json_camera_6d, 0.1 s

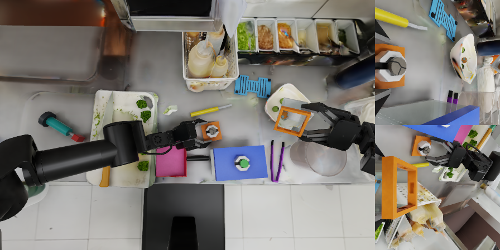R 310 -16 509, -83 -33 45, 6 -86 -51, 64. L 68 27 673, 84 -12 53, 22 97 -13, 61. Camera 707, 1 -14 -99
{"right": {"position": [0.310, -0.016, 0.509], "rotation": [-0.551, 0.402, -0.731, 0.059, -0.855, -0.515], "gripper": 0.064}, "left": {"position": [0.068, 0.027, 0.673], "rotation": [0.497, -0.231, -0.836, 0.223, 0.966, -0.134], "gripper": 0.061}}

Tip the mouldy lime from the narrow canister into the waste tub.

{"right": {"position": [0.323, -0.011, 0.504], "rotation": [-0.556, 0.423, -0.716, 0.076, -0.831, -0.551], "gripper": 0.053}, "left": {"position": [0.068, 0.027, 0.673], "rotation": [0.497, -0.232, -0.836, 0.223, 0.965, -0.135], "gripper": 0.063}}
